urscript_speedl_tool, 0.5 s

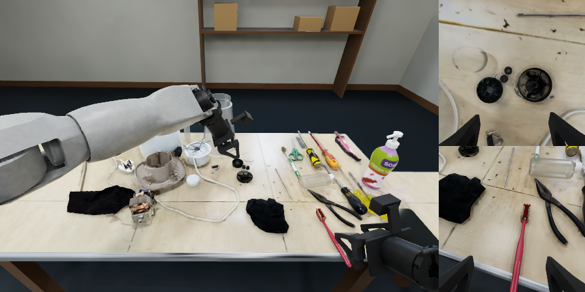R 298 443 280, -22 58 79, 96 0 27, 68. L 48 436 583, 48 87 8, 15 1 -99, 65. Base. Camera 537, 0 58 81, 100 0 0

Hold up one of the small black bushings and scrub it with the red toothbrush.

speedl(in_tool([-0.024, 0.016, 0.049, -0.21, -0.08, 0.13]), a=5) # right
rq_move(151) # right
speedl(in_tool([0.048, -0.024, 0.066, -0.27, -0.22, 0.56]), a=5) # left
rq_move(172) # left
set_base([0.000, 0.000, 0.000])
